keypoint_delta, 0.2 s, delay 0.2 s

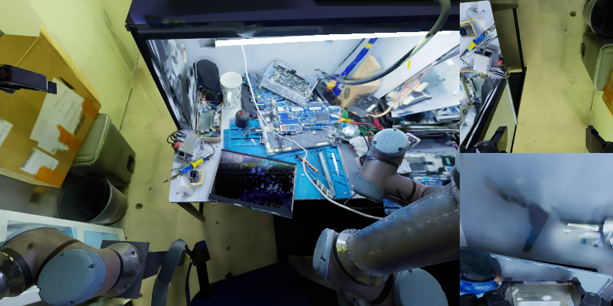R 586 718 277, 58 81 9, -9 -5 99, 69. L -421 315 304, 4 87 49, -100 1 7, 88. Camera 748, -2 90 43, 100 2 0

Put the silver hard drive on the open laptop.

R501501500500501482496499518
